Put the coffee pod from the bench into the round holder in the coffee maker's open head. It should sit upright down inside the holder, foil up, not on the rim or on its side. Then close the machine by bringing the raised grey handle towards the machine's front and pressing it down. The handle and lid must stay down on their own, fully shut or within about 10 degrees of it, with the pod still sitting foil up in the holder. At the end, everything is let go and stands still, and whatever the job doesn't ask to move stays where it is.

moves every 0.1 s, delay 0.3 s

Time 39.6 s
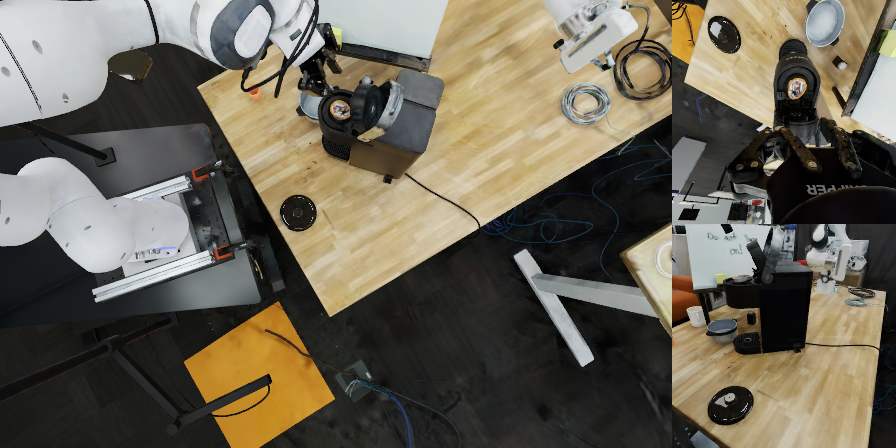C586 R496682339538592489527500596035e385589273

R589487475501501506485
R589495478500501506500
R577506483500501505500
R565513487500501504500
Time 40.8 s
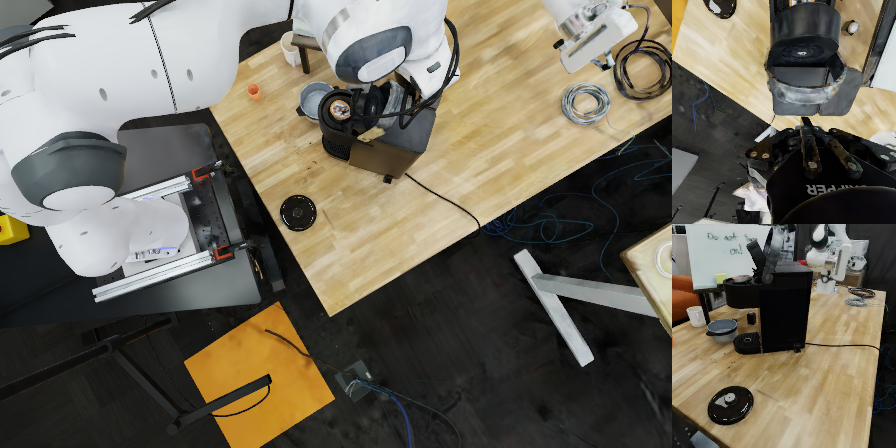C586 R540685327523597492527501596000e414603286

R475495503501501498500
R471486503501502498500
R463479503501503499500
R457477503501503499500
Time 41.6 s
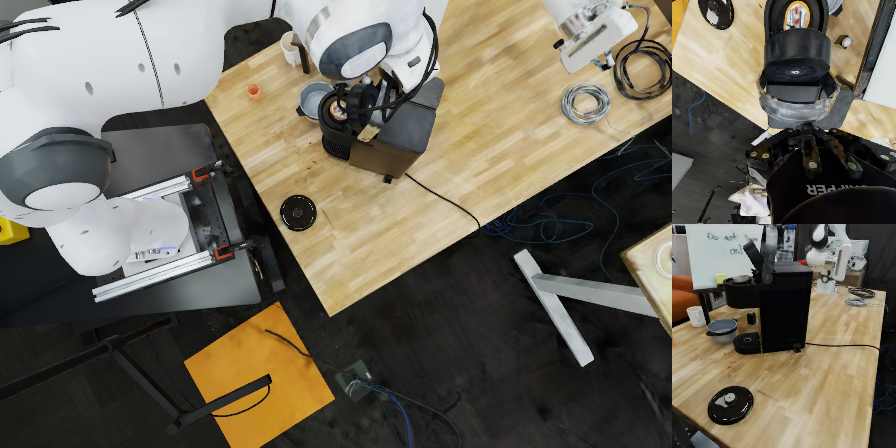C586 R529685333522597495525499597000e408599285

R436509502499502502500
R438514502500502503500
R444519501500502504500
R448523501501503504500
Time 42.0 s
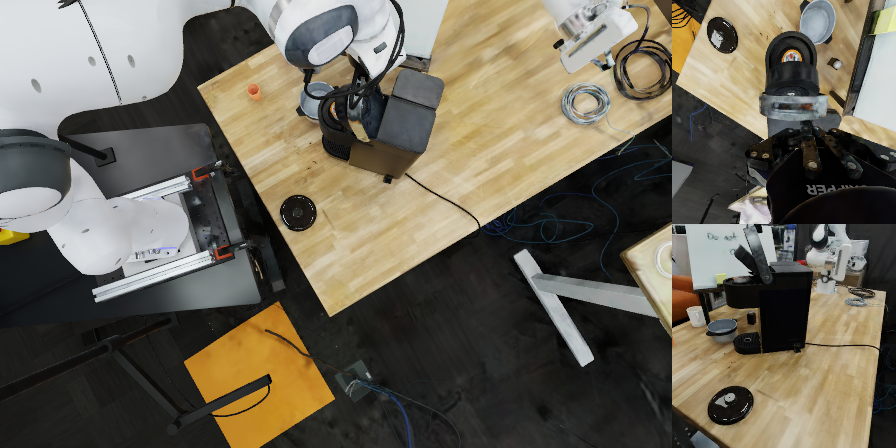C586 R512685338518598496526499597000e400594282

R453527501502503505500
R457529502503503505500
R464531502504503503500
R470532501504503502500
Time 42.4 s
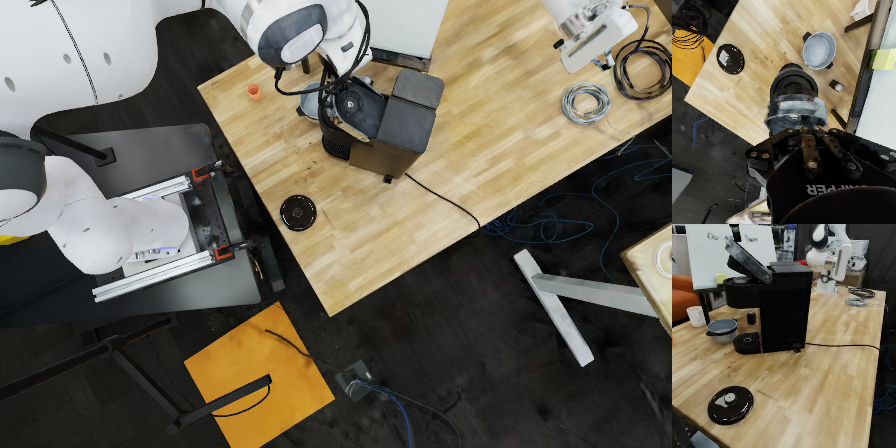C586 R498692341512599495525502597000e395592280

R477531499503503501500
R483529498502503500500
R489524498502503499500
R494520499502503499500
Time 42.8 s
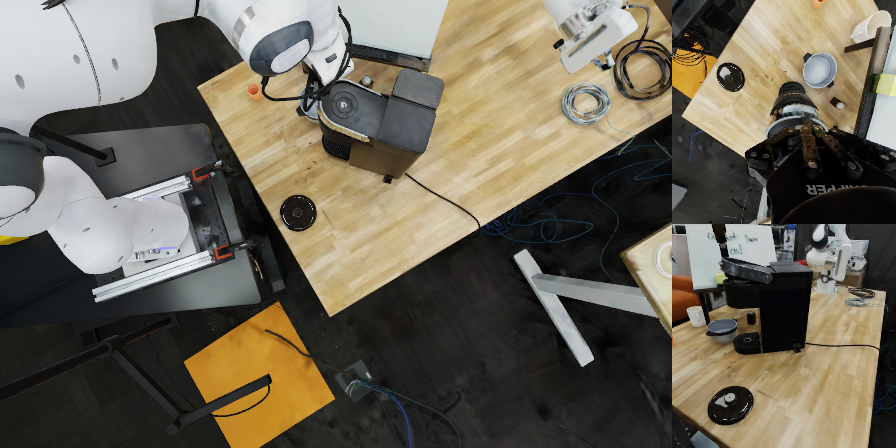C586 R488703343505600497525502597000e394592280

R497513499502504498500
R499507499501503498500
R500504499501503498500
R500504499501503498500
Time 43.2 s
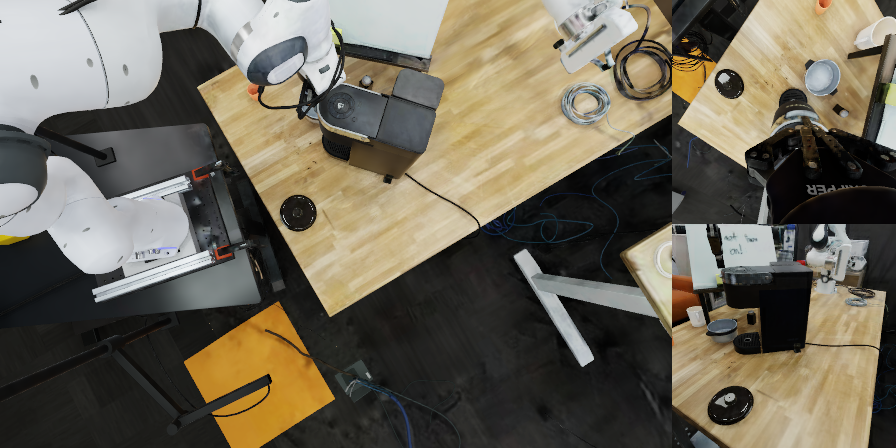C586 R485709342503600498525501597000e394592281

R497493500501503498500
R495482500501503498500
R491466501501503498540
R487450501501502498540
R486446500500502499540
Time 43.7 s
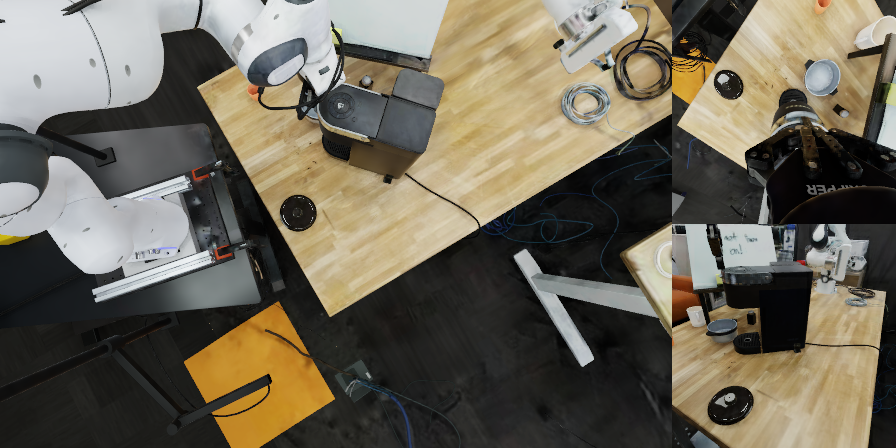C586 R485709343503600498526501597000e394592280

R486449498500502499540
R489465497500502499540
R493481496500502499540
R495492495500502499536
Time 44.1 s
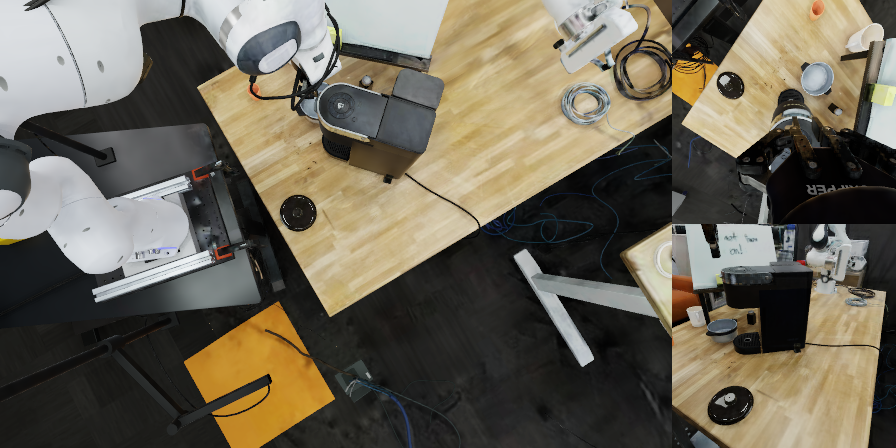C586 R482697344504600499526500597039e390591278

R497497495499502500523
R496497495499502500510
R497497495
R497497496
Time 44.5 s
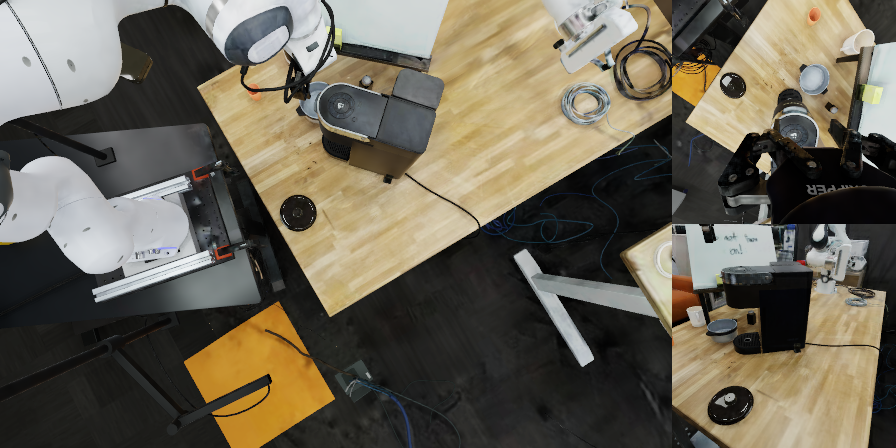C586 R482693344505600499526499597087e387590276

R498497496
R498497496
R498497497
R499498497
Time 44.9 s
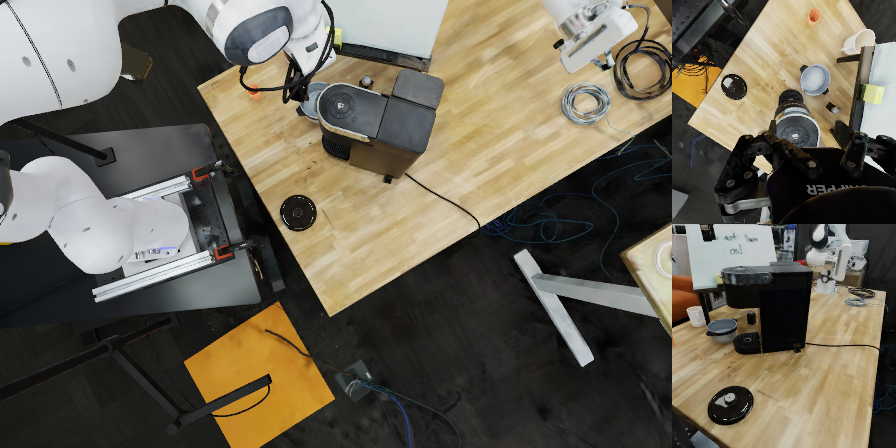C586 R481693344504600499527500596088e387590276

R499499497
R500501498
R501501498
R501501499
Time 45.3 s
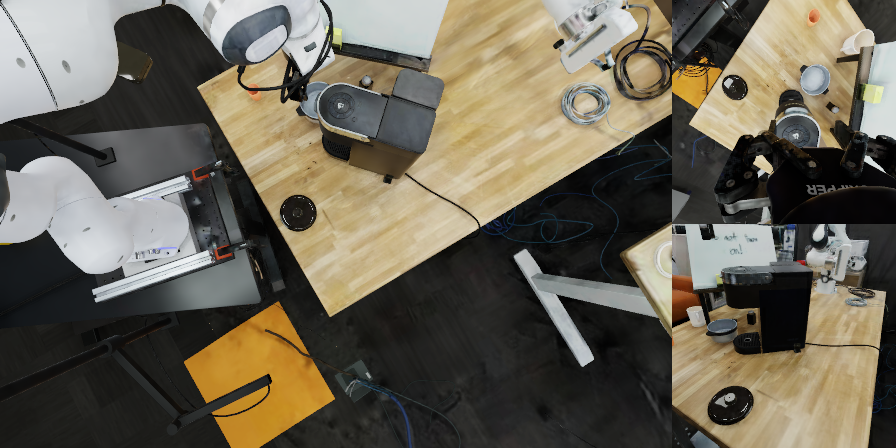C586 R481692344504600499528500596088e386589275

hold
hold
hold
hold
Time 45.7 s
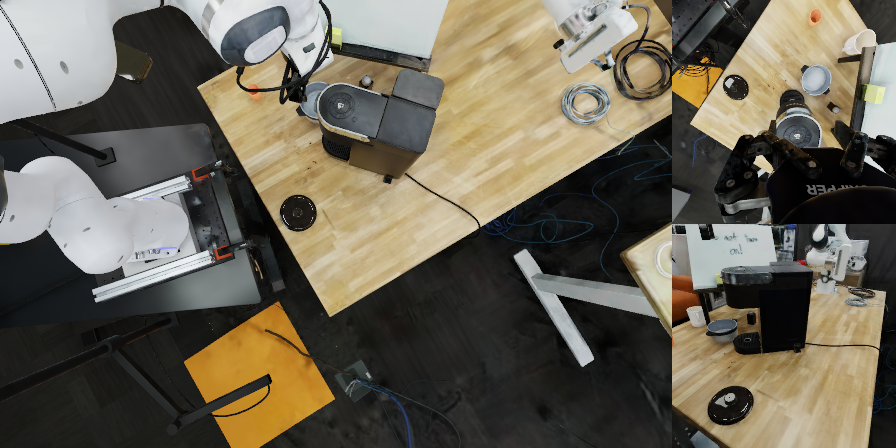C586 R480692343504600498528500596088e386589275

hold
hold
hold
hold
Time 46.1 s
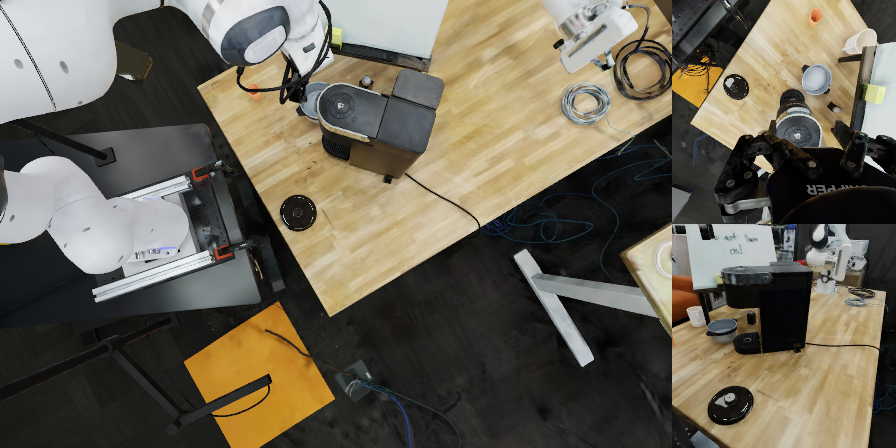C586 R480692343505600498528500596088e386589275

hold
hold
hold
hold
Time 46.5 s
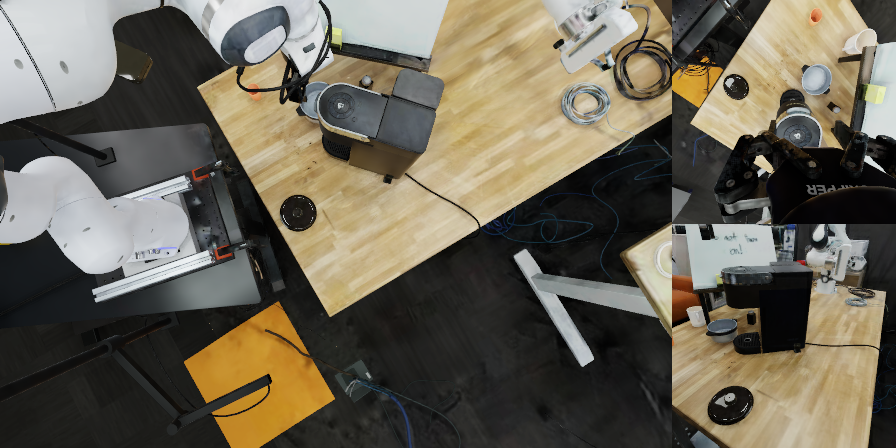C586 R480692343505600498528500596088e386589275

hold
hold
hold
hold
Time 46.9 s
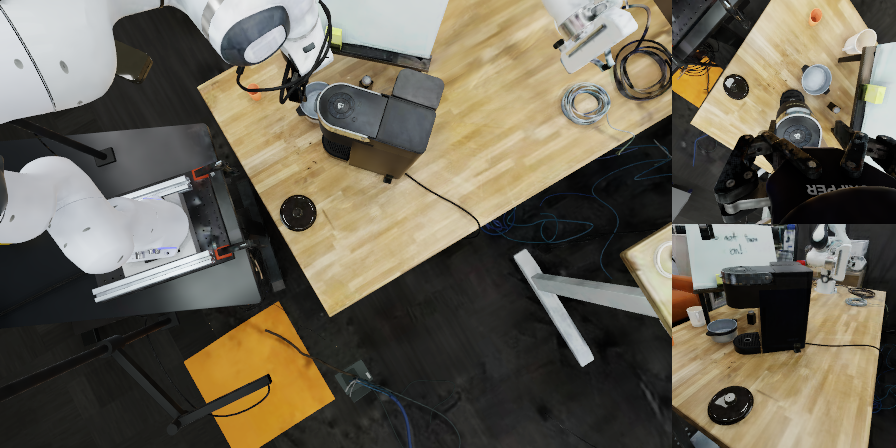C586 R480692343505600498527500596088e386589275

done
